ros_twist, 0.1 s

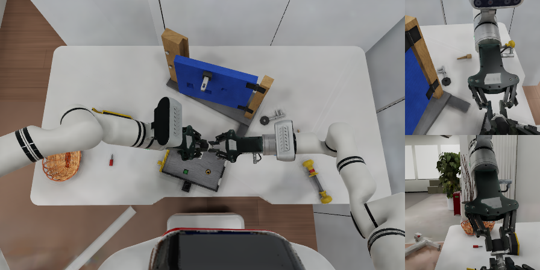R 296 -19 173, 2 98 -21, 100 -2 1, 15. L 295 13 195, 3 -68 -73, -100 -2 -2, 17. Camera 147 19 872, 25 -1 -97, -2 -100 1

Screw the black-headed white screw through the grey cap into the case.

right_twist: {linear: {x: 0.000, y: 0.000, z: 0.000}, angular: {x: 0.00, y: 0.00, z: 0.00}}
right_gripper: {position: 0.028}
left_twist: {linear: {x: 0.000, y: 0.000, z: 0.000}, angular: {x: 0.00, y: 0.00, z: 0.00}}
left_gripper: {position: 0.000}
